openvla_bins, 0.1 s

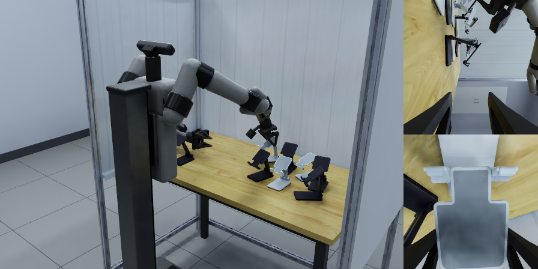R 350 36 1995, 34 85 41, -28 -33 90, 64. L 41 39 2033, 82 19 -53, 0 -94 -34, 38. Camera 821, 0 -94 -34

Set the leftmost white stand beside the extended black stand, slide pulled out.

125 124 127 128 126 127 148 130 128 127 128 128 128 109
